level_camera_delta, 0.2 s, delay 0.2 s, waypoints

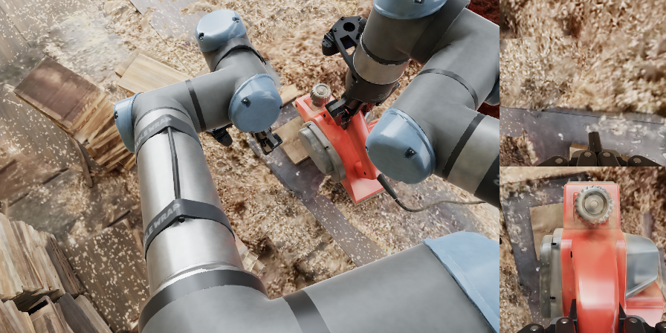R 191 642 350, 1 100 -1, 89 0 46, 33. L 35 745 334, 27 94 -20, -55 32 77, 0. Camera 811, 0 93 37, 100 0 0

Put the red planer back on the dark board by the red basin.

R525496483501501501467 L500500500500500500500
